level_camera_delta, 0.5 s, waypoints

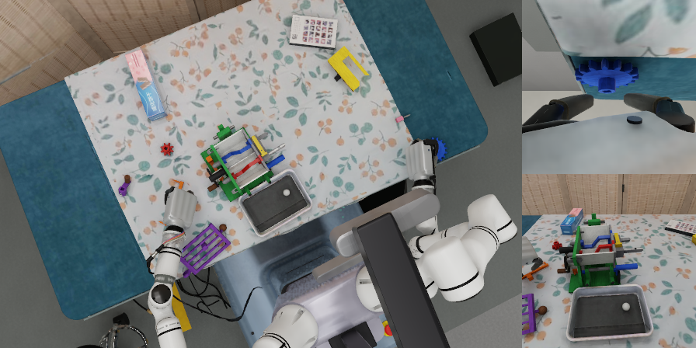R 513 1345 216, 68 64 35, -45 0 89, 30, tips -11 71 130, -10 124 137, -17 87 82, -34 86 77, -53 91 74. L -235 1347 53, -29 95 11, 34 0 94, 25, tips -5 70 134, -4 120 141, 7 85 85, 25 87 81, 44 93 78. Camera 1385, 0 99 11, 100 0 0

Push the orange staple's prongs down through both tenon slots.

R500500500500500500508t500501500i500499500m500500500 L493531503500500499505t500500500i500499500m500500500l500500500
